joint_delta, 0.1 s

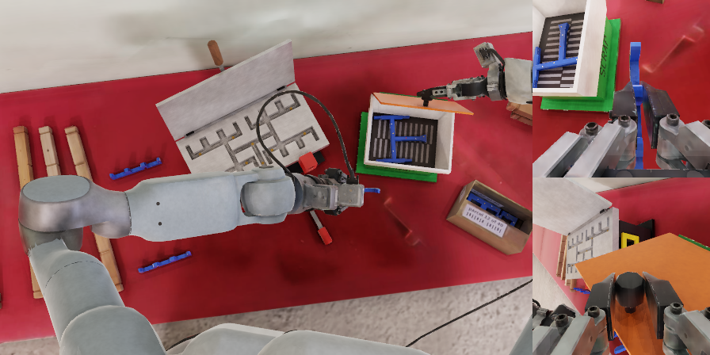R joints -2 60 -43 25 48 -42 -84, 575 -178 262, -5 84 -54, 43 -47 -77, 24. L joints 22 -54 58 -96 -22 24 9, 383 -92 157, 27 -63 -73, -96 -12 -25, 7. Camera 122 68 1431, 20 3 -98, 16 -99 0

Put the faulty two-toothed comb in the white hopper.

R500500500500500500500476 L433430510564533480557493
